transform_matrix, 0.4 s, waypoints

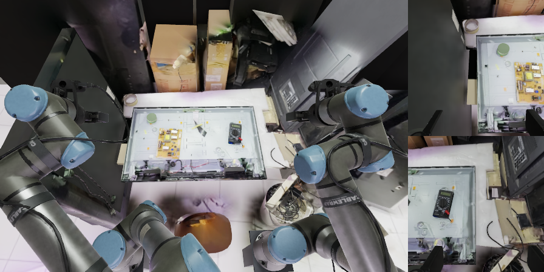R 374 -367 469, 50 0 -87, 0 -100 0, 88. L 380 362 472, 51 1 -86, -1 -100 -1, 88. Camera -88 6 1106, 53 -4 -85, -3 -100 2
right matrix: 0.868 -0.004 0.496 0.374 -0.005 -1.000 0.000 -0.367 0.496 -0.002 -0.868 0.469; gripper: 0.088
left matrix: 0.861 -0.005 0.509 0.380 -0.011 -1.000 0.008 0.362 0.509 -0.012 -0.861 0.472; gripper: 0.088

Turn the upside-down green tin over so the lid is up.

right matrix: 0.880 0.001 0.474 0.388 0.001 -1.000 0.000 -0.339 0.474 0.001 -0.880 0.456; gripper: 0.076
